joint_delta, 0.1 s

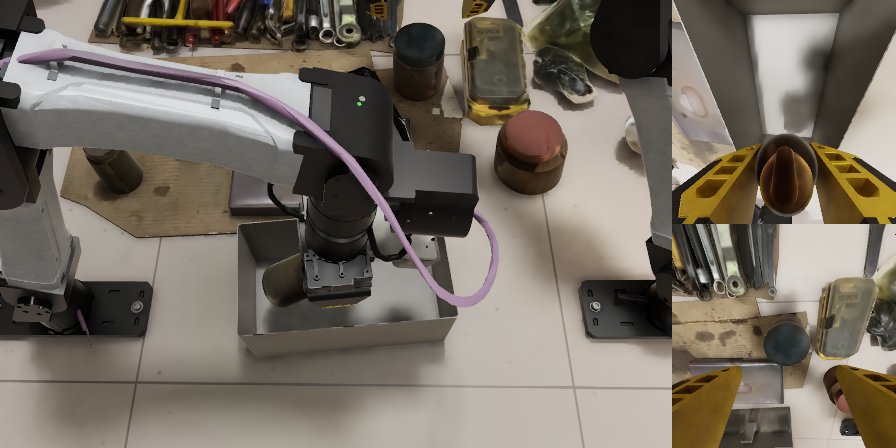R joints 40 126 126 -84 4 40, 344 -81 153, 11 1 -99, 0 -100 -1, 94. L joints -91 108 93 -81 -5 -10, 7 31 124, 8 11 -99, -99 -14 -10, 46. Camera -258 -6 707, 47 5 -88, 2 -100 -5

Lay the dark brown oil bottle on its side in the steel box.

L486531449540446467495
